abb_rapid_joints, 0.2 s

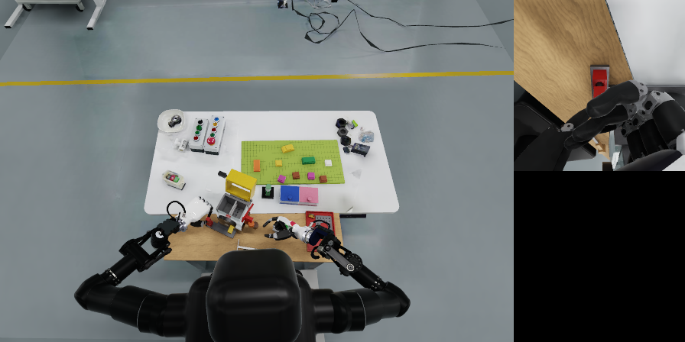R joints 6 -35 52 116 -47 5 -28, 279 -57 146, -3 100 9, 90 7 -44, 41, tips -72 108 181, -80 176 201, -69 120 145, -87 120 134, -108 124 126. L joints -20 54 -40 -108 121 -10 2, 346 185 83, -18 -36 -92, 90 -43 -1, 15, tips -1 145 169, 5 186 182, 17 143 132, 32 153 122, 53 161 116. Camera 17 -17 1193, 45 -1 -89, -1 -100 0
T_ROB_R: MoveAbsJ [5.8,-35.3,52.5,116.2,-47.3,5.1,-28.2], vmax, fine, tool0;
T_ROB_R: g_MoveTo 40.7;
T_ROB_R: Set_thumb [-71.6,107.6,181.2];
T_ROB_R: Set_index [-80.1,175.8,200.7];
T_ROB_R: Set_middle [-69.1,119.9,144.6];
T_ROB_R: Set_ring [-87.2,119.6,134.3];
T_ROB_R: Set_little [-107.9,124.0,126.4];
T_ROB_L: MoveAbsJ [-20.5,54.0,-40.5,-108.1,121.2,-9.7,2.2], vmax, fine, tool0;
T_ROB_L: g_MoveTo 14.9;
T_ROB_L: Set_thumb [-0.9,145.1,168.9];
T_ROB_L: Set_index [5.2,186.2,182.3];
T_ROB_L: Set_middle [16.6,143.5,131.7];
T_ROB_L: Set_ring [32.3,152.7,122.3];
T_ROB_L: Set_little [53.1,161.1,115.9];

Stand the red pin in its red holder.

T_ROB_R: g_MoveTo 46.3;
T_ROB_R: Set_thumb [-71.5,108.3,181.1];
T_ROB_R: Set_index [-80.1,175.4,200.7];
T_ROB_L: MoveAbsJ [-20.4,53.5,-40.2,-107.5,121.6,-9.7,2.1], vmax, fine, tool0;
T_ROB_L: g_MoveTo 4.3;
T_ROB_L: Set_thumb [-0.9,145.0,169.0];
T_ROB_L: Set_index [5.2,186.0,182.3];
T_ROB_L: Set_ring [32.3,152.7,122.2];
